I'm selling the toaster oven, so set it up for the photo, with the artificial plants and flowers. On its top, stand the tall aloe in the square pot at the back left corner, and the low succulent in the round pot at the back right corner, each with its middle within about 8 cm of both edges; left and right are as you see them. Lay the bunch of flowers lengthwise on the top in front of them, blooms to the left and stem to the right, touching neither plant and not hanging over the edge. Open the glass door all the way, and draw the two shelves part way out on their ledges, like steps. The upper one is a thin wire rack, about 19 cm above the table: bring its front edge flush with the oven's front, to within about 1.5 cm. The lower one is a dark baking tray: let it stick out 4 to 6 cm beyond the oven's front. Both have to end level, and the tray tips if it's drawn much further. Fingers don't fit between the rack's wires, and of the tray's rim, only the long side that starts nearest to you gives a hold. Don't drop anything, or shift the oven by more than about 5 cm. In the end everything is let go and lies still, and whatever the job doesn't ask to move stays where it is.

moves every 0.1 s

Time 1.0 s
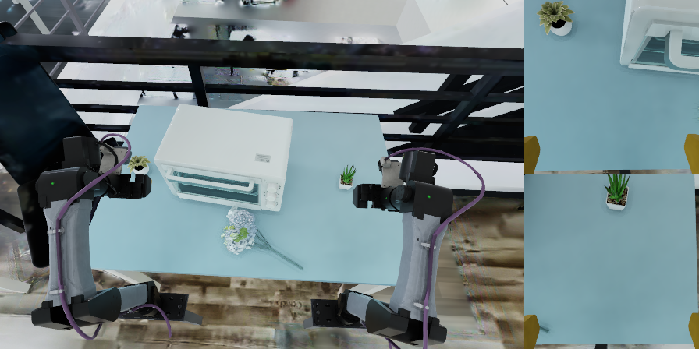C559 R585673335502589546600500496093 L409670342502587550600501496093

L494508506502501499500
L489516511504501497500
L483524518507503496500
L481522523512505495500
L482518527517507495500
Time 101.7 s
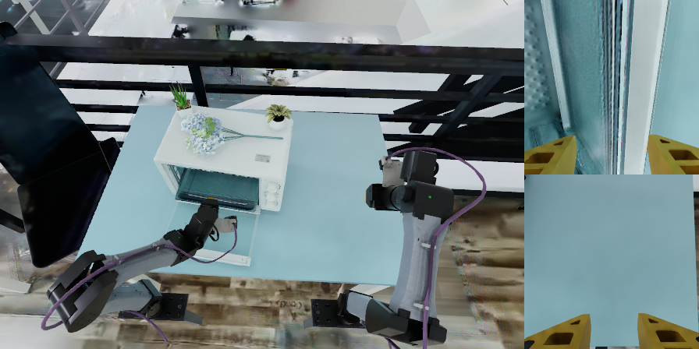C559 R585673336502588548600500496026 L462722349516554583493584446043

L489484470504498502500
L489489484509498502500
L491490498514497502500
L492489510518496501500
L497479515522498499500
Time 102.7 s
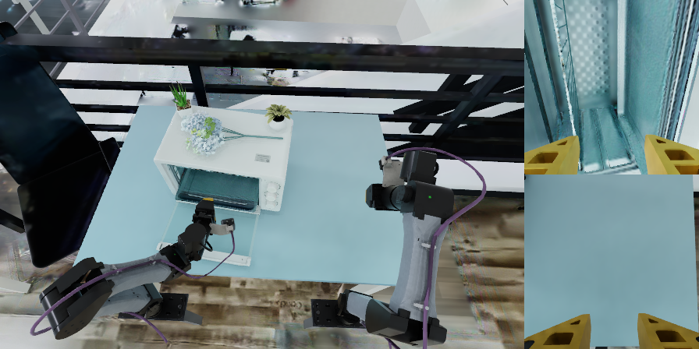C559 R585673336502588548600500496026 L462709348517519597497598481039

L498466513523499496500
L497472516518498497500
L496479517513498498500
L498483515509500499500
L500485514507501499500
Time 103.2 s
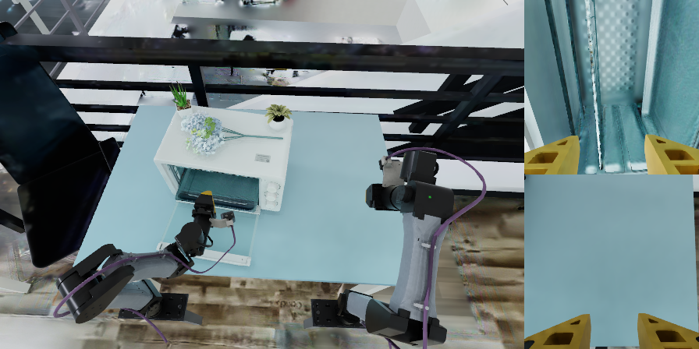C559 R585673336502588548600500496026 L460705353513506599498600494039

L503485514507502498500
L506486514506502498500
L506487514506502499500
L505487513506502499500
L504488511505502499500
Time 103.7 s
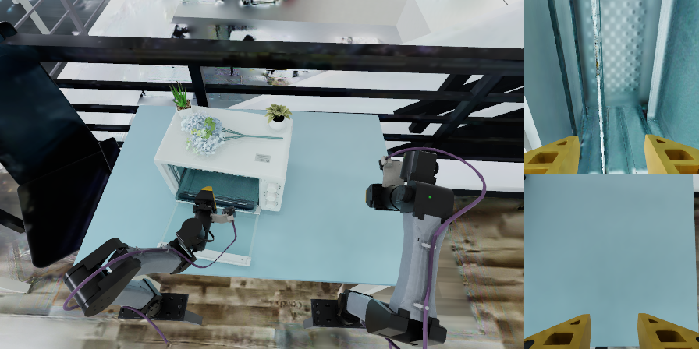C559 R585673336502588548600500496026 L461704357513504599499600496039

L504489508505503499500
L504489506505503499500
L504489505504503500500
L503490505504502500500
L503491505504502500500
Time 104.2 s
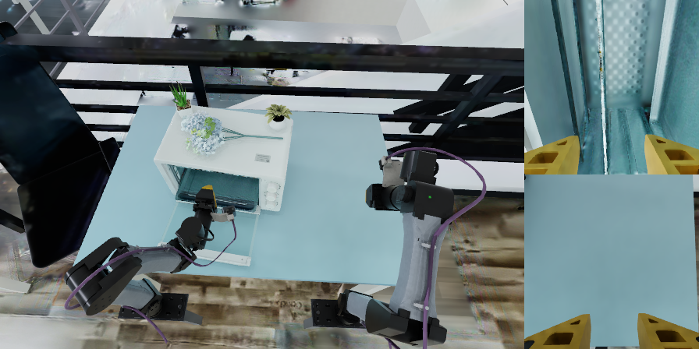C559 R585673336502588548600500496026 L461703357514503599500600497039

L503492504503502500500
L502494503
L501496501
hold
hold
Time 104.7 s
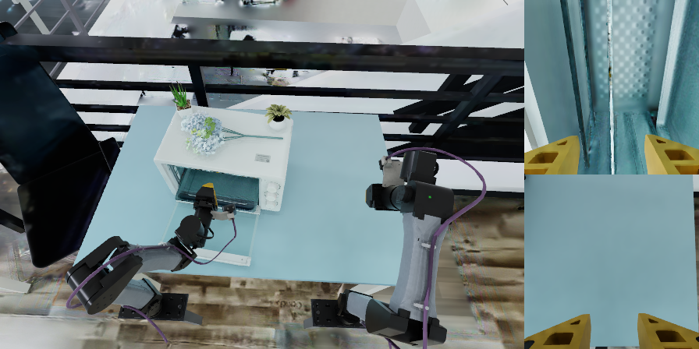C559 R585673336502588548600500496026 L462701358516500599499600500039

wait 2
L500500506
L501500513
L503500520
L504502522500500500500
L505503522
